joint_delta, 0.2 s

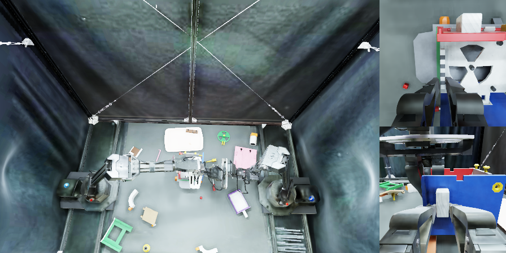R joints -27 24 65 -24 -89 1, 91 -85 107, 5 100 -2, 100 -5 -1, 18. L joints 8 32 -21 0 77 9, 68 -20 99, 0 0 -100, 100 -5 0, 6. Camera -212 12 1254, 44 -1 -90, 2 -100 2

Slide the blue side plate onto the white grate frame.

R513506495513498499482 L500500500500500500494
